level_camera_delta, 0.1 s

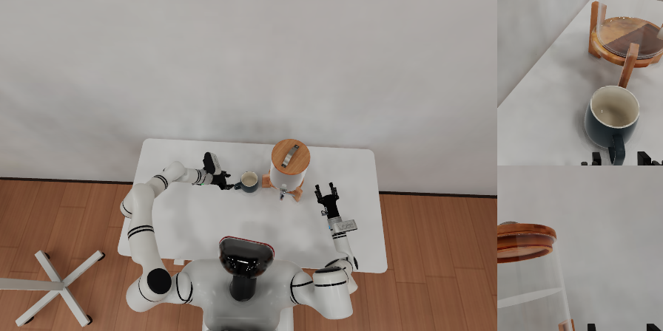R 304 1194 429, -21 -11 97, 95 19 22, 59. L -112 1236 477, 58 79 21, 34 0 -94, 46. Camera 1354, -2 91 41, 100 2 0

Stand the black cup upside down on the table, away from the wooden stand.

L504504499500500500499
